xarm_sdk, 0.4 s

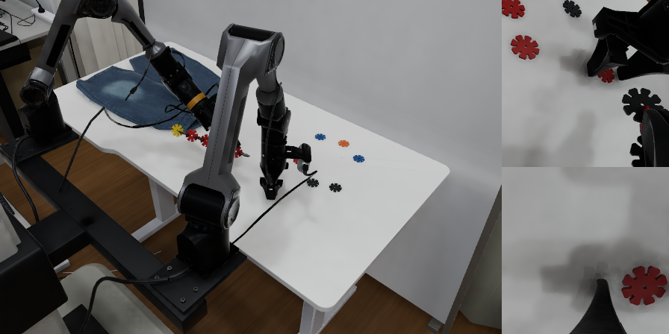R 295 -208 17, 0 0 -100, -79 -62 0, 50. L 278 -92 107, 7 -82 -57, -74 -42 52, 1. Camera -344 -717 794, 56 51 -66, 67 -74 0
right.set_servo_cartesian([294.9, -207.9, 17.3, -179.8, 0.1, -51.9])
right.set_gripper_position(423)
left.set_servo_cartesian([278.1, -92.2, 106.9, 137.6, -39.6, -30.2])
left.set_gripper_position(10)

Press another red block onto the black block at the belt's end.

right.set_servo_cartesian([291.4, -209.7, 11.7, -180.1, -0.1, -52.1])
right.set_gripper_position(395)
left.set_servo_cartesian([278.0, -92.3, 107.2, 137.6, -39.6, -30.2])
left.set_gripper_position(0)
